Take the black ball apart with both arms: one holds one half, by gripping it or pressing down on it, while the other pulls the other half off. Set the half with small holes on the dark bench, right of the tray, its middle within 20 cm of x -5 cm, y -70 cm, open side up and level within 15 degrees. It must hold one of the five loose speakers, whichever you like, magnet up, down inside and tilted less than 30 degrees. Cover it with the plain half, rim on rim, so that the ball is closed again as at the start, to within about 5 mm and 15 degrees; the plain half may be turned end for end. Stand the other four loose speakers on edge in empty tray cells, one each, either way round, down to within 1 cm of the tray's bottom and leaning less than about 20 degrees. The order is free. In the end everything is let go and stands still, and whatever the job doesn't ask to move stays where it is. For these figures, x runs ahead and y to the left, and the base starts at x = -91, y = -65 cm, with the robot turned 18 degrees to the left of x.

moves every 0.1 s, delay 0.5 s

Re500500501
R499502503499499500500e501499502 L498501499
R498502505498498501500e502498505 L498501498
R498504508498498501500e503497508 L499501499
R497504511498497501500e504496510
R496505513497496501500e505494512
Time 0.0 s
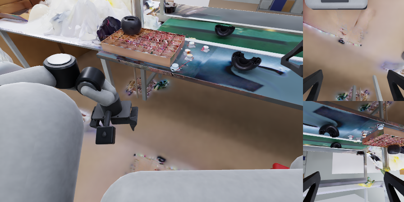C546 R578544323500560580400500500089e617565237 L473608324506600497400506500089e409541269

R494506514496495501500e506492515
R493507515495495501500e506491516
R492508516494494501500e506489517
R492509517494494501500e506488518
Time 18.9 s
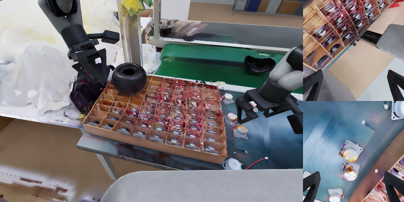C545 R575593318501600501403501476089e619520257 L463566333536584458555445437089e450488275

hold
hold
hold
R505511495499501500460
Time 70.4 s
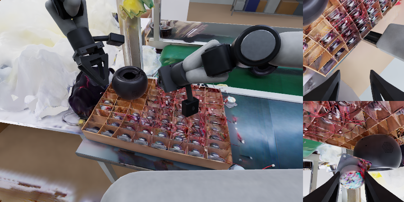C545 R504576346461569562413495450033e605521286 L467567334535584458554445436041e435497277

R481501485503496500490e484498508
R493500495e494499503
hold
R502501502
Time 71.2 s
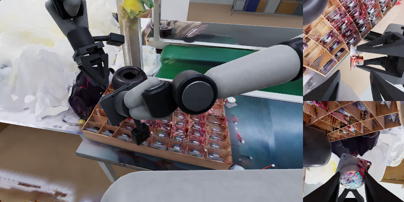C545 R470577327445556562425500433033e585520302 L467567334535584458554445436041e435497277

hold
hold
L502505497e498502499
L508517491500499500500e494506500
L513526484e491509500
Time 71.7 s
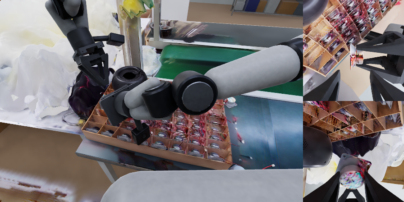C545 R471577328445556563425500434033e585520302 L467567334535584458554445436041e435498277

L509524482498499500500e492509500
L502512491e495505499
L498504497
L499501499
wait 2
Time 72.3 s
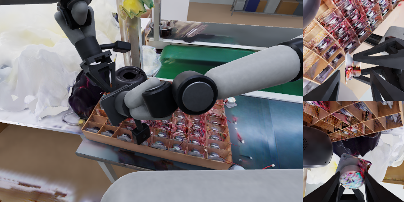C545 R471577328446556563425501434033e585520302 L472573330536584458555445437041e434499277

hold
hold
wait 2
L499500500500500501469
L499500500500500501469
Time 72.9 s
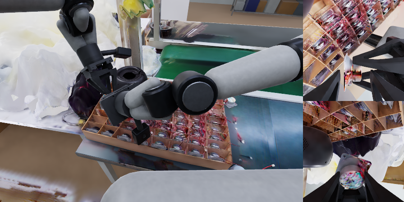C545 R471577328446556563425501434033e585520302 L472575329536583458555444438041e433500277

L500501500500500500482
L501500499500500500488
L501499500500500500488
L501499499500500499488
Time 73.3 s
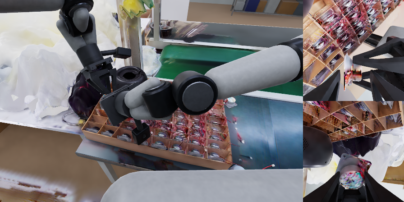C545 R471577328446556563425501434033e585520302 L472575329536583458555445438034e433500277

hold
hold
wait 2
R500500500500500500518
R500500500500500500518
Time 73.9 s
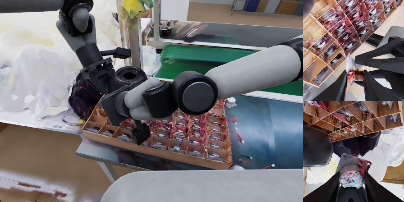C545 R471577327445556563425500434033e585520301 L471575329535584459556446438022e432500277

R500500500500500500512
L499501501
L499501501
hold
R509491490
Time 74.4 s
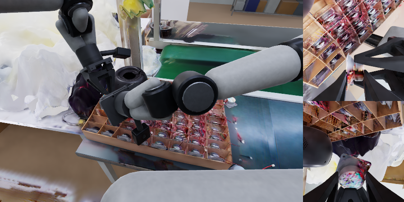C545 R471577327445556563425500434043e585520301 L471575328536584459556445438022e432500277

R518481479
R527477488495504497500
R534479506489508494500
R536476516488510493500e514461468
R535478511488509493500e510461467
R532476510489508493500
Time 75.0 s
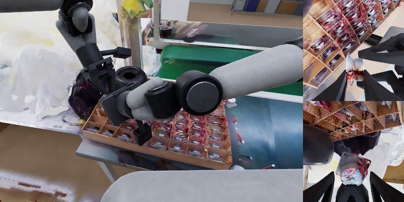C545 R473575325445555563425500434049e587518299 L472575328536583459556445438022e432500277

R533476512488508494500
R519486506493505497500
R505494502e499492492
R498500496e497495497
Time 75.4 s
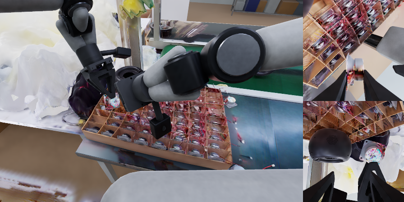C545 R487567326458569559417497444049e594507289 L472575328536583459556445438022e432500277

R497499497
R497499498
R497499498
R498500498
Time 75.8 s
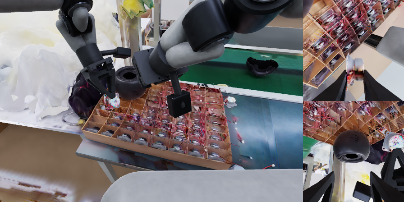C545 R497560330469579553412497452049e597499281 L472575328536583459556445438022e432500277

hold
hold
hold
L500501501500501499490e499501500
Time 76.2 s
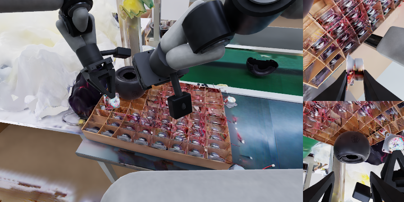C545 R497560330469579553412498452049e596498280 L472575328536584459556445438022e432500277

L499505503503504497490e494506499
L500509507507508494490e487512496
L497512509510511491490e480517493
L492515512514513490490e476521489
L487516513517513491490e475522484
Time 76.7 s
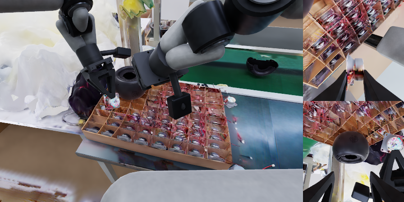C545 R497560329468579553412497452049e596498280 L471575328536584459556445438022e432501277

L483516512518513493490e475521481
L479515511519514496490e477519478
L476515507520515499490e480515476
L475515502518516502490e484510475
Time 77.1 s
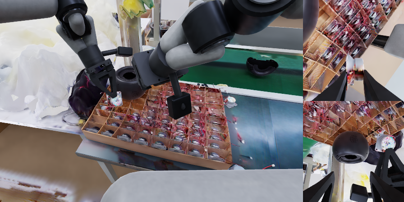C545 R497560329468579553412497452049e596498280 L472578333539585464540449424022e427506275

L476515497516517505490e488505477
L480514494513518506490e492501481
L485514489510518507490e495497484
L489513488507516507490e497496488
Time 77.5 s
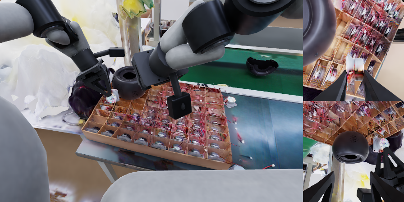C545 R497560329468579553412497452049e596498280 L466582339540590481518472405022e417513268

L494510489504512505490e498496492
L497506493502507503490e499497496
L499502497501503501490e499498498
hold
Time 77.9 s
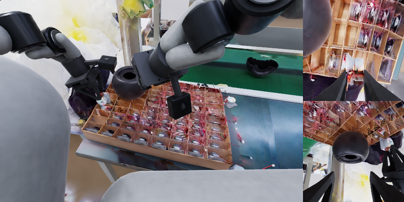C545 R497560329468579553412497452049e596498280 L458586339531595494493496400022e413515260

hold
hold
hold
hold
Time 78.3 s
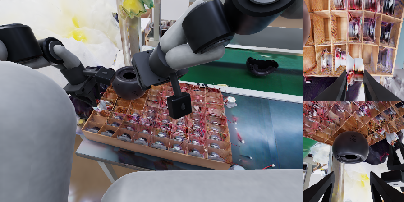C545 R497560329468579553412497452049e596498280 L455589336524597495479500402022e412514257

hold
hold
R499500499499500500500e499500500
R499501497497501501500e500499500
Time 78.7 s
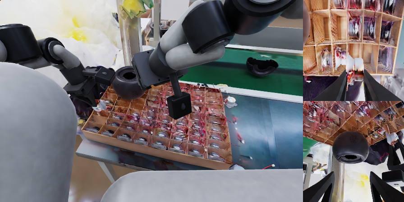C545 R497560329468579553412497452049e596498280 L455589336523597496478501402022e412514256

R498502495495502503500e500499498
R498503493492504506500e501498496
R498504491490506508500e502498495
R498503491488508509500e502498494
R498503490487510510500e502497493
R498502490486512512500e502497491
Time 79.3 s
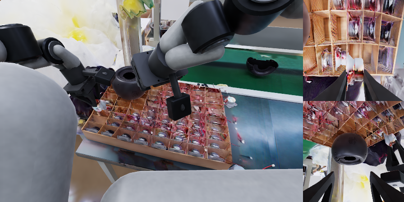C545 R496560328467580551412494452049e596498280 L455589336523597496478501403022e412514256

R499501491484513513500e503497490
R499500493484515513500e503496490
R501500497484518514500e502496489
R503500500484521514500e503497488
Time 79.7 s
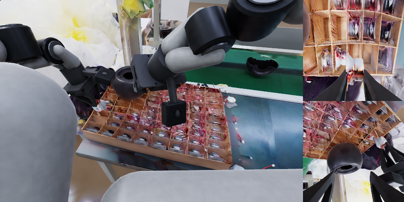C545 R495562324463583542410479460049e596497279 L455589336523597496478501403022e412514256

R507500504484523514500e503497488
R510501507484525514500e503497487
R515504510484527513500e503497487
R520505512485529511500e503497486
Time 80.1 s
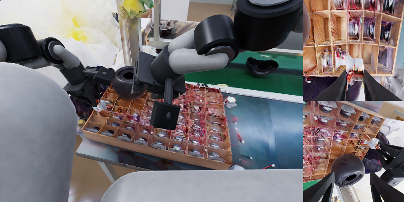C545 R493563319453583529412454490049e597496275 L455589336523597496478501403022e412514256

R526508513486530509500e503497486
R531511512487531508500e503498485
R536515509487532506500e503498485
R540518506487532504500e503499485
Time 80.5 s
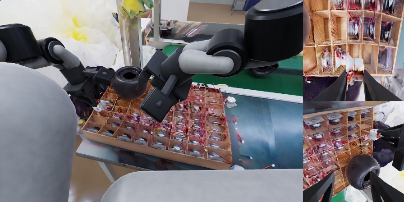C545 R496564321446580526424440527049e598495271 L455589336523597496478501403022e412514256

R542519500487532502500e503499486
R544521495487531501500e503499485
R544522488487529499500e503499485
R545522483487528497500e503500486
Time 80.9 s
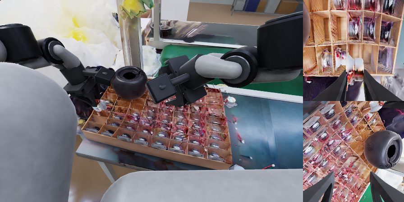C545 R508570326449579533459444572049e600494265 L455589336523597496478501403022e412514256

R543520478487526496500e503500486
R539519472486524496500e503500486
R535516469487522496500e502501487
R531514468487520495500e502501488
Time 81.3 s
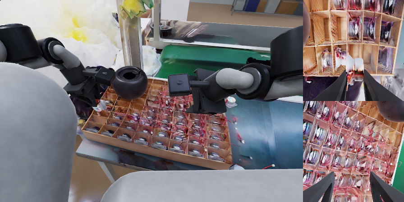C545 R526579325464586537500460592049e601493259 L455589336523597496478501403022e412514256

R526512467487517495500e502501490
R522509467488515496500e502501490
R519507469489513497500e502501489
R515504472490510497500e501501491
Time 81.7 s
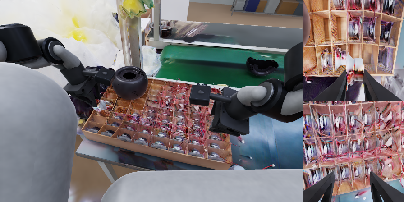C545 R544589314482594528533479592049e602493254 L455589336523597496478501403022e412514256

R511503477492508497500e501501494
R508502481494507498500e501501495
R505501485495505499500e501501496
R502500492497503500500e500500497
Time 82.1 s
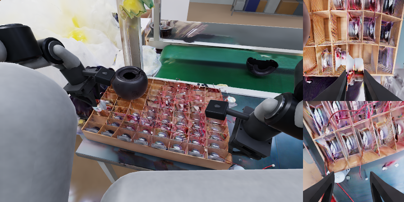C545 R555594300495599512554493584049e603494250 L455589336523597496478501403022e412514256

R500499498e500500499
hold
hold
hold
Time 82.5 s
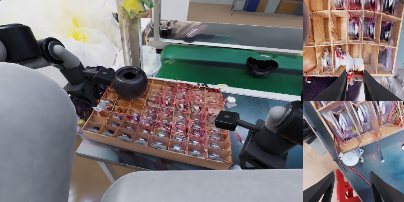C545 R560596291499600501563500578049e603494248 L455589336523597496478501403022e412514256

hold
R500510501e500501511
R501533503e500506533
R503552501e500514551
R502545495e500515545
R499522495e500509523
R499505501
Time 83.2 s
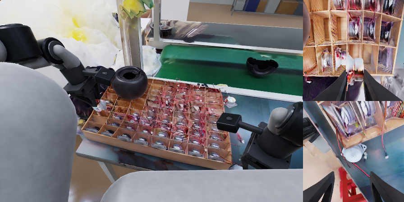C545 R561596289500600499564501577049e603495249 L455589336523597496478501403022e412514256

R500501503
R500501503
R500500503
R500501502
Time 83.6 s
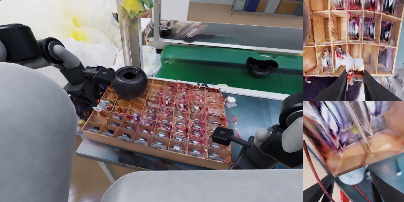C545 R562611289499600498565502576049e603498261 L455589336523597496478501403022e412514256

hold
hold
hold
hold
L500505499
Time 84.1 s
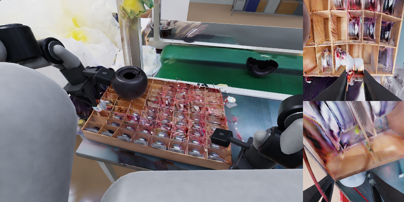C545 R562612289500600498564502577049e603499262 L455589336523597496478501403022e412514256

L499509498
L499511498
L498511498
L499510498
L499506499
L500503502
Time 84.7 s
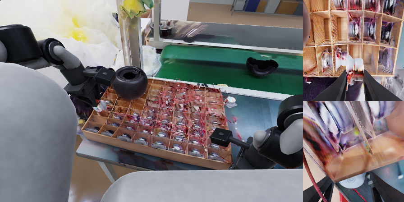C545 R561612289499600499564501577049e603499262 L455589336524597496478501402022e412514256

L500501506
L498501504
L498503503
L496505502
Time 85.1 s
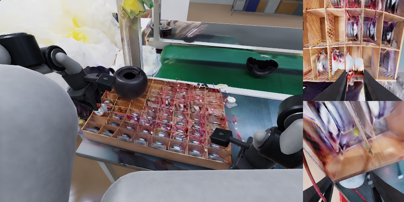C545 R561612289499600499564501577049e603499262 L455593335524597496478501402022e412516257

L496506502
L496507502
L496506502
L496506502
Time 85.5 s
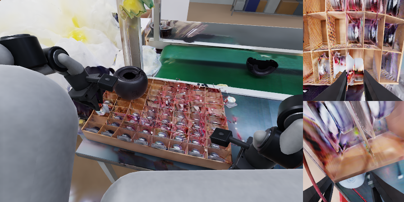C545 R561612289499600499564501577049e603499262 L456594336525597496477502403022e412516257

L496506502
L496507502
L496507502
L496507502e503499502
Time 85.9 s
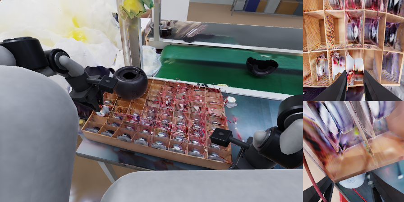C545 R561612289499600499564501577049e603499262 L456595336524597495477501403022e411517258

L496507502e503499502
L498501504
L499499503
L498499502
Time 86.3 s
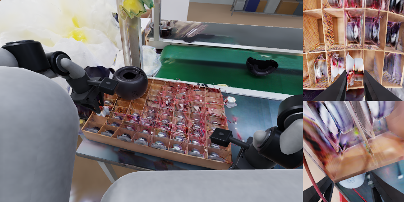C545 R561612289499600499564501577049e603499262 L456597336524597496477501403022e411518258

L498499502
L498500501
L498500502
L499499501
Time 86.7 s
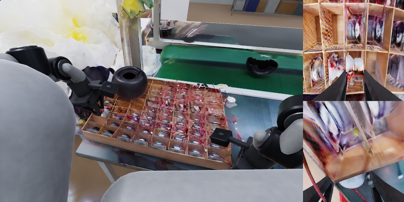C545 R561612289499600499564501577049e603499262 L456600336525597496478501402022e412519259

hold
hold
hold
hold
R500499500500500500472 L499500500500500500514
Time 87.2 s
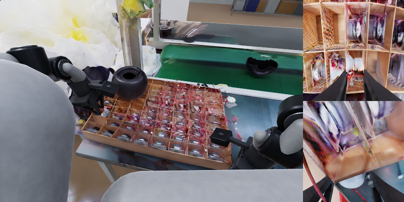C545 R561612289499600499564501577049e603499262 L456600336524597496478502402022e412519259

R500499500500500500472 L499500500500500500514
R500500500500500499486 L499500500500500500511
R500500500500500500490
R500500500500500500490
R500500500500500500490
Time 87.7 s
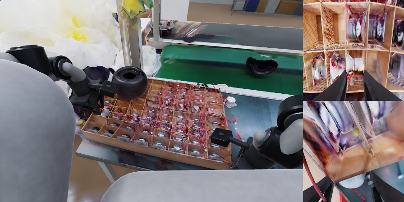C545 R561612289499600499564501577042e603499262 L455600336524597496478502403023e412519259

hold
R506492506 L500493500
R512484513 L500486500
R516479519501492500490 L502481500496494501500
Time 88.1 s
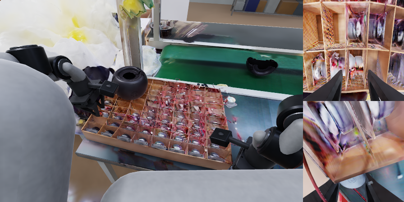C545 R561612289500600499564501577033e603499262 L455600336524597496478502403035e412518259

R516479519501483500490 L502479499491488501500
R515478517501481499490e505499470 L506479499489486501507
R513478517501482499490e506501471 L512481499489486500507
R510481513499482501490 L513481499489486500500
R510481513499481501490 L513480499489486500500
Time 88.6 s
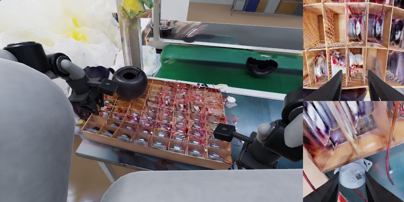C545 R564609292500600499562501579033e603497258 L455597336523597495479500402035e412518259

R508478518501481500490 L512480500490486501500
R505478519501482500490 L513480499490486501500
R502479518500481500490e504504488 L512480500489486501500e510494516
R503480517500481500490e506507491 L511480501490486501500e512490516
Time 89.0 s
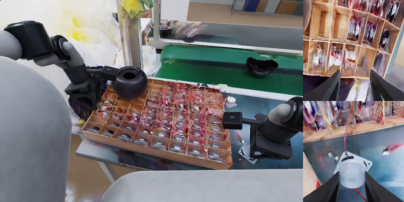C545 R570601300501600500538500593033e604496247 L456590335522596485499484401041e413518262

R501482515500482501490 L512478501491486501500
R500484514499482501490 L513477500490486501500
R499480519500481500490 L511481499489486501500
R500479519500480499490 L512479500490486501500
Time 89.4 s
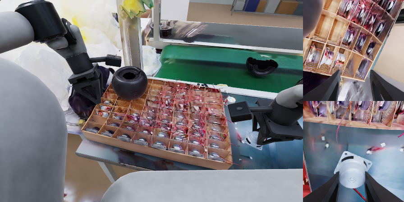C545 R573594306500600500514500599033e603494240 L459583334525594475517471406041e414519267

R499481517500480499490e503500508 L514474502491486501500
R498481517500480500490e503500510 L514473502491486501500
R500492507498490501490 L510482501495493501500
R502500500 L507490502e511489501
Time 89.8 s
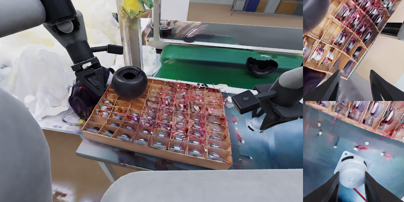C545 R573586313500600500486500599033e604495238 L462576334529590466537457418041e419515273

R499501498 L506497500
R499500498 L503501499
R499500498 L502501499
R499500498 L502501499
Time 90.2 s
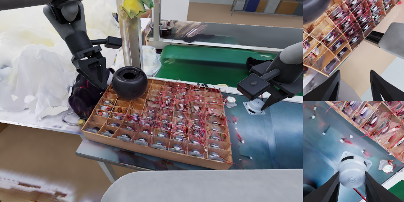C545 R572577322500600502456498590033e604495241 L465568333535584459555446436041e429503277

hold
hold
hold
hold
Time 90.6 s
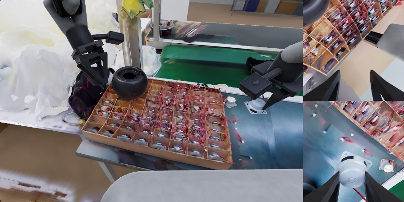C545 R573577322500600501456499590033e604495241 L466566334535584459555446436041e432500277

hold
R499501502501499499490e499499502
R499502506502496496490e498497507
R497502513505493492490e496495513
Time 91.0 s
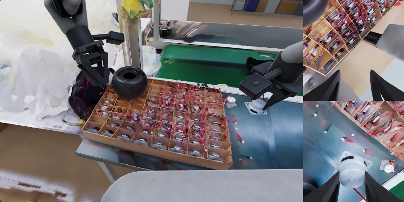C545 R573577322500600500455500590033e604494242 L467566334536584459554445436041e432500277

R495504520508489489490e494494518
R489504527510485487490e492493524
R483502532512481485490e489492529
R474501536514477485490e485492532
R463501538516473486490e482492535
R450499538517469487490e479494536
